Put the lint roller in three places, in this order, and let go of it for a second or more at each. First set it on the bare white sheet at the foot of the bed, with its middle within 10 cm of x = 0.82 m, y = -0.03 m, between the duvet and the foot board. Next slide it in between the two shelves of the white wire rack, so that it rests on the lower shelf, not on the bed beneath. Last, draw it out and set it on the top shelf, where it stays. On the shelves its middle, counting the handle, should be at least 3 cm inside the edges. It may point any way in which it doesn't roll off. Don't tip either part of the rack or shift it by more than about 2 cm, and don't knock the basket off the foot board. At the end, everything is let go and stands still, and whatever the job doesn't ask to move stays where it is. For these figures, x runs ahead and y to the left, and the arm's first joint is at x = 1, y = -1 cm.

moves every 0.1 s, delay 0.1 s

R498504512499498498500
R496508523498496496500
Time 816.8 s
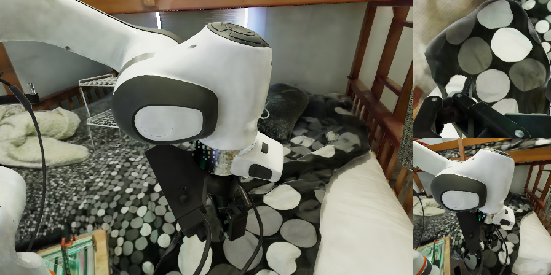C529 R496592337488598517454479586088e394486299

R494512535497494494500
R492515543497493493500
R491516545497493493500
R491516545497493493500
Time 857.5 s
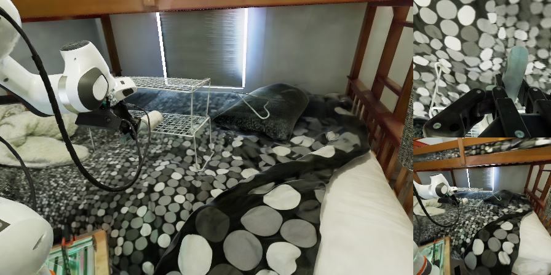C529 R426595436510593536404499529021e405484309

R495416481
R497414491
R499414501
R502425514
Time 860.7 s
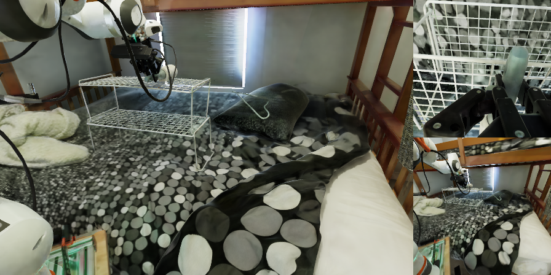C529 R441561488508594535404498527021e419492347

R506506509500502498490
R506504509500502498490
R506503509500502498490
R506503509500502498490
R506503509500502498490
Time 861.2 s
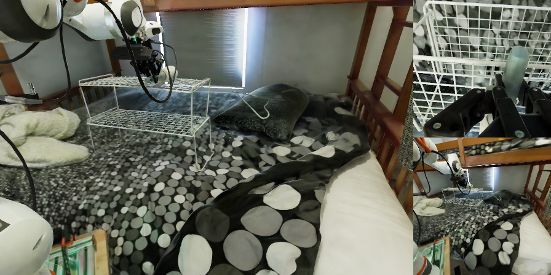C529 R441562489508594534404498527021e420493348

R505503509500502498536
R504502508500502498536
R502501505500501499536
R501501502500500500528
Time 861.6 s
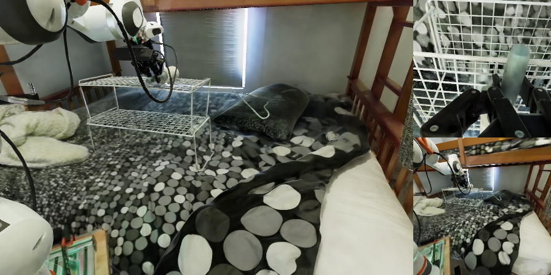C529 R442562491510593534404500528034e420494349

R500501499499500500519
R500501498499500500510
R500501497
R499501497
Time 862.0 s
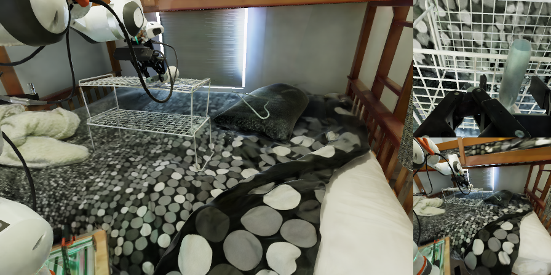C529 R443562492510593535404500529057e420494350

R499501497
R499501497
R500501497
R500501497
R500500497
R500500498
hold
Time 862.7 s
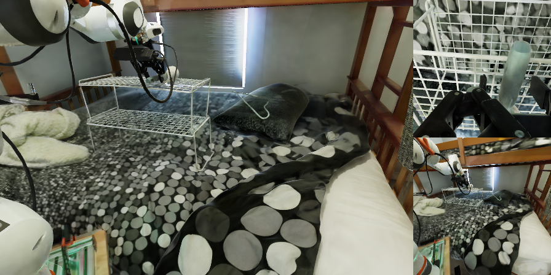C529 R442563491510594534404500529057e420494350

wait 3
R499490496500500500508
R498481492500500500508
R496468486500500500519
R494457481501500500512
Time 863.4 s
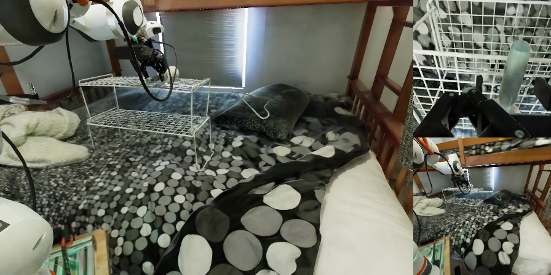C529 R442561490511594533404501529066e420494349

R493455480501500500519
R493458480501499501510
R494470484500499502511
R494481489
